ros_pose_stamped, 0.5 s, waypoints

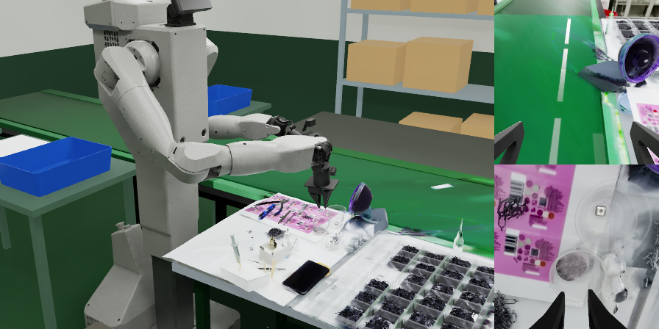R 601 124 101, 0 17 -98, 99 15 3, 19. L 428 439 173, 94 0 -35, 0 -100 -2, 89. Camera 1367 -1445 880, -53 77 -34, 82 57 0
right_pose: {position: {x: 0.6009, y: 0.1239, z: 0.1011}, orientation: {x: -0.648, y: -0.757, z: -0.066, w: 0.056}}
right_gripper: {position: 0.0191}
left_pose: {position: {x: 0.4284, y: 0.4387, z: 0.1735}, orientation: {x: -0.821, y: 0.005, z: -0.571, w: 0.006}}
left_gripper: {position: 0.0894}

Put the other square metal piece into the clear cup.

right_pose: {position: {x: 0.5108, y: -0.0552, z: 0.0745}, orientation: {x: -0.479, y: -0.869, z: -0.089, w: 0.084}}
right_gripper: {position: 0.0190}
left_pose: {position: {x: 0.4283, y: 0.4388, z: 0.1735}, orientation: {x: -0.821, y: 0.004, z: -0.570, w: 0.007}}
